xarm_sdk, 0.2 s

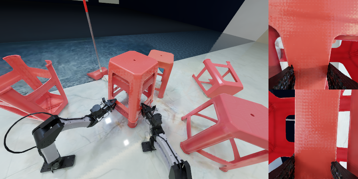R 274 -294 232, 94 35 5, 4 4 -100, 45. L 349 -64 230, 66 -75 1, 0 1 100, 45. Camera -135 -100 879, 68 -17 -72, -17 -98 8
right.set_servo_cartesian([274.5, -293.6, 231.5, -87.0, 1.2, -69.6])
right.set_gripper_position(404)
left.set_servo_cartesian([349.1, -64.0, 229.9, 89.4, 0.5, 41.3])
left.set_gripper_position(409)

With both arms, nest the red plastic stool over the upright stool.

right.set_servo_cartesian([272.8, -294.1, 219.0, -87.8, 1.2, -69.5])
right.set_gripper_position(575)
left.set_servo_cartesian([348.0, -62.7, 223.7, 89.8, 0.2, 41.3])
left.set_gripper_position(581)
